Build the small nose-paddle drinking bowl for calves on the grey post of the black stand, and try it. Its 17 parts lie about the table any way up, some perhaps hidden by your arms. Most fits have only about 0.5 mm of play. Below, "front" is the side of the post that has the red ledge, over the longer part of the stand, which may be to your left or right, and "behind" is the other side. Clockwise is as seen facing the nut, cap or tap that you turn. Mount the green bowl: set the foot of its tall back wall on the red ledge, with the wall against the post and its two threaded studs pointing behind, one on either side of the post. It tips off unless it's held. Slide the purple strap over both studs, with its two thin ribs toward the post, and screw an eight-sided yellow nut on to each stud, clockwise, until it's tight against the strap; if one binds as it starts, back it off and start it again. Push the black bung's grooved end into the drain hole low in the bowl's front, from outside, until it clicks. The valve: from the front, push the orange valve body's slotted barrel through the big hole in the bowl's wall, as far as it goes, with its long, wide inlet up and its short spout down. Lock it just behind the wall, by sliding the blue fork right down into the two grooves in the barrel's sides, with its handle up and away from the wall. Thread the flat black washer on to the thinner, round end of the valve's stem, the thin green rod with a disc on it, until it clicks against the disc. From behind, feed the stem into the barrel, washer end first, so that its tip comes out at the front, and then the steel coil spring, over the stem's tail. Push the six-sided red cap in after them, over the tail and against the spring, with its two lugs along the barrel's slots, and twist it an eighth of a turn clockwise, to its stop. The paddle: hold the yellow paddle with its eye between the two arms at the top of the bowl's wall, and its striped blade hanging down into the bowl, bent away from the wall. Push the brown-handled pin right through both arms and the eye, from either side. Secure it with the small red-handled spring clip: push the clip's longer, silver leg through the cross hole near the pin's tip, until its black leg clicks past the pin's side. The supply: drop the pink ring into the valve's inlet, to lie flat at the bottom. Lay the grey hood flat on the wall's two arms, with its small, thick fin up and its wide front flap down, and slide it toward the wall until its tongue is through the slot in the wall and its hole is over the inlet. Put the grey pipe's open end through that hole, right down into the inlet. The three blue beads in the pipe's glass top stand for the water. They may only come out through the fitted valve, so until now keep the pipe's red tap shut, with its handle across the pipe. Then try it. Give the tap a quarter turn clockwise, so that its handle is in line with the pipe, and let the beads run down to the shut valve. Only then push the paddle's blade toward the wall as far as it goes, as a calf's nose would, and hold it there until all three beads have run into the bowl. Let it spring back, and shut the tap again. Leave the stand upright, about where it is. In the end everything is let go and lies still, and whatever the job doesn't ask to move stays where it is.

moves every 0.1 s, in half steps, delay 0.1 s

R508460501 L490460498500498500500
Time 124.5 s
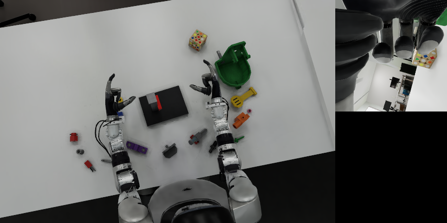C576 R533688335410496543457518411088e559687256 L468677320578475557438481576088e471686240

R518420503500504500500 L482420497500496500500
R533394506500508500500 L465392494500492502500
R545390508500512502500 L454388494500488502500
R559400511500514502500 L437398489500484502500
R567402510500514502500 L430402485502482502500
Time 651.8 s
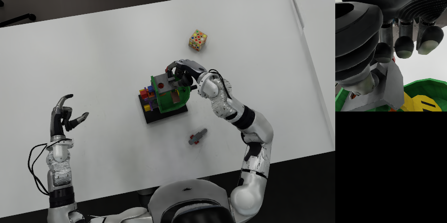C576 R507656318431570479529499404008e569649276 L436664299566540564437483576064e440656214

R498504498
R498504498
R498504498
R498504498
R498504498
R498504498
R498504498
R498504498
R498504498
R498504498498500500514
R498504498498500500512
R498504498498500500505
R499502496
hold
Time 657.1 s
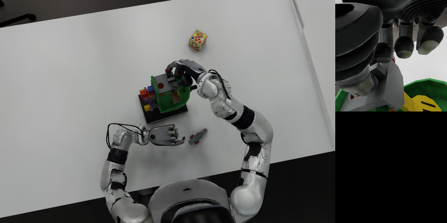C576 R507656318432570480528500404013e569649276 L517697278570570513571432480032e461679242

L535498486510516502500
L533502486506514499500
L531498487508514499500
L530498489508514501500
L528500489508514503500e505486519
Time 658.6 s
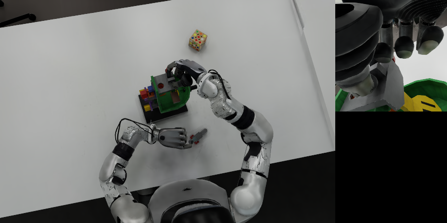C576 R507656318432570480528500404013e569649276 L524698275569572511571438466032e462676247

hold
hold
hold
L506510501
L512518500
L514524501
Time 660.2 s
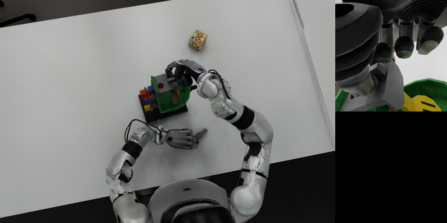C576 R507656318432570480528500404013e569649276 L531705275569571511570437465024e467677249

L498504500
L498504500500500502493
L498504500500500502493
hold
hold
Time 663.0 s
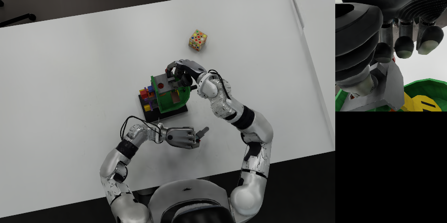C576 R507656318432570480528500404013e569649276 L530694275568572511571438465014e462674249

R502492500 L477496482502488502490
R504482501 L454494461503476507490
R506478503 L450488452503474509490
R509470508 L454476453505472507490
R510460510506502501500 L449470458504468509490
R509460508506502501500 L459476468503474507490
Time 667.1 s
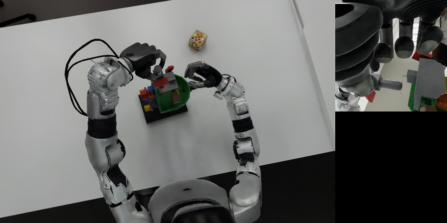C576 R520646313418475449545525414014e570673267 L502630313545588483545494589014e469629260

L494510501492498499490
L492516501
L496518501
L496516501
L493518503500498502490
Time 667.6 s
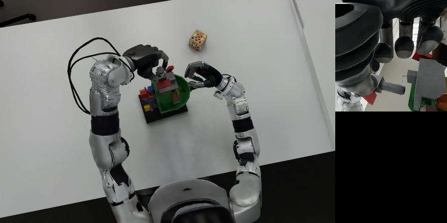C576 R520646313417475449545525414014e570672267 L503632313547585477546498589014e471629261

L494514501
L493508503
L493504503
L491504503
L491504503
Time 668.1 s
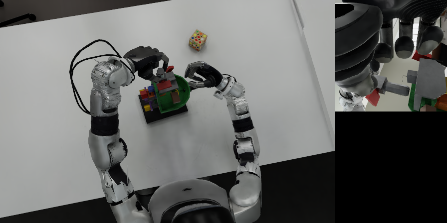C576 R520646313417475449545525414014e570672267 L503633313548585477547498588014e470631261

L493504503
L493504503
L493502503
L496502501
hold
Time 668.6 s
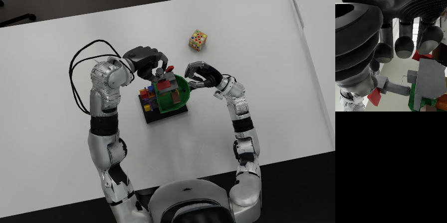C576 R520645313417475449545525414014e570672267 L502634313547585477546498589014e470631261

hold
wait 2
L500504500500502500490
L500510498502504502490
L500512498
L500512498
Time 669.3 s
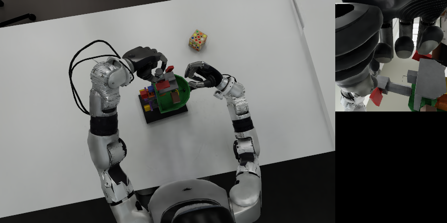C576 R520645313417475449545525414014e570672267 L502635313546586477547498588014e469631261

L500508500
L500506500
L500506500
L500508500
L500508500
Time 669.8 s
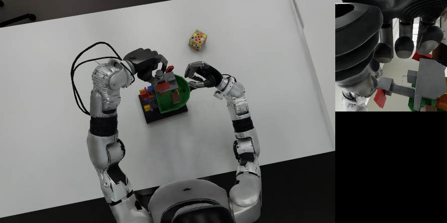C576 R520645313417475449545525414014e570672267 L502637313545586477547498588014e468633261

L500508500
L500508500
L500508500
L500508500
L500508500
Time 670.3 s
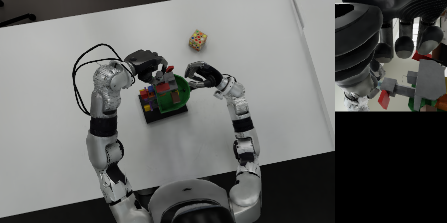C576 R520645313417475449545525414014e570672267 L502638313545586477547498588014e467634260

L500506500
hold
hold
hold
L500506500
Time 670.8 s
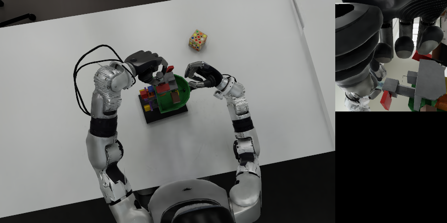C576 R520645313417475449545525414014e570672267 L502639313545586477547498588014e466635260

L500510500
L500512500
L500512500
L500508500
hold
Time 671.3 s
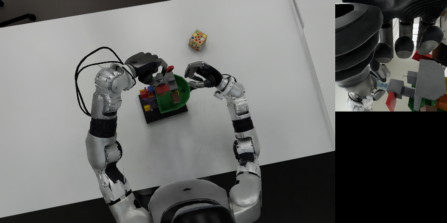C576 R520645313417475449545525414014e570672267 L502642313546586477547498588014e465637260

hold
hold
L500502500500500500517
L500502500500500500517
L500502500500500500512
hold
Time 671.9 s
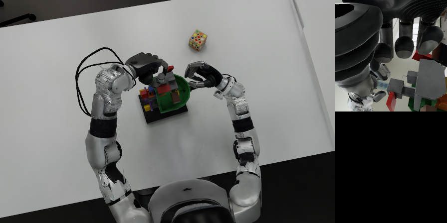C576 R520645313417475449545525414014e570672267 L502642313546586477547498588022e465637260

hold
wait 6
L487500502
L477500504
L469498505
L467498504
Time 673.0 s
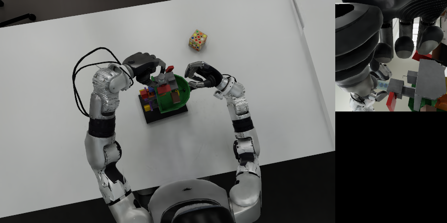C576 R520645313417475449545525414014e570672267 L500642313546586478547498588023e465637260

L469494503506500499500
L472494499513498498500
L481492493525496496500
L494492487538494495500
L506490481544494492500
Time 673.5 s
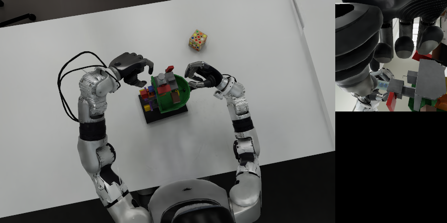C576 R520645313417475449545525414014e570672267 L492643314548587487543489590023e460640257

L512486478546494492500
L512484478547492490500
L510484477548492490500
L510486477548492490500
L509484475548490490500
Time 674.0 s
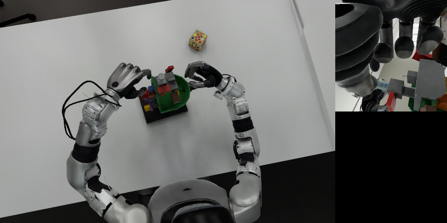C576 R520645313417475449545525414014e570672267 L492643310553583519535458584023e449649247

L509486475548490490496
L506486477550490491500
L506488479550488491500
L506490479550488493500
L506492481548486492500
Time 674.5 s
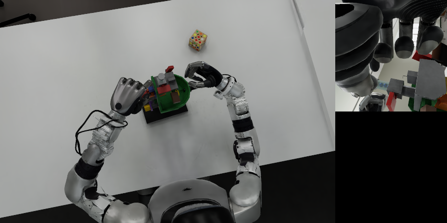C576 R520645313417475449545525414015e570672267 L494643304556567548525430567023e445658238

L507494483548488492500
L509498485548488490500
L511504486548488492500
L512508488548486492500
L512510490546486492500
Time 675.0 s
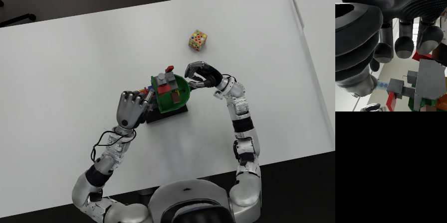C576 R520645313417475449545525414015e570672267 L496643301555541573514410541023e447668234

L511514494544488494500
L511516498540488495500
L508516501529490497500
L510516502525492498500
L509518504525492498500
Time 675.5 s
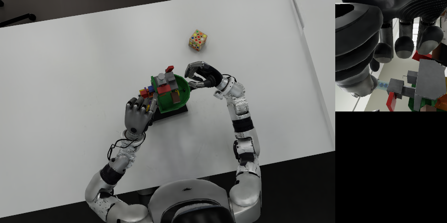C576 R520645313417475449545525414015e570672267 L498645300550515585506401513023e452676234

L511520504525492496500
L508518503519494497500
L504512501508496499500
L502508498
L502504498
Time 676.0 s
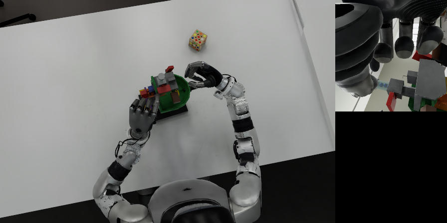C576 R520645313417475449545525414015e570672267 L499647301546502589504400500023e456680235

L505504497
L505504497
L504504499
L502500498
hold
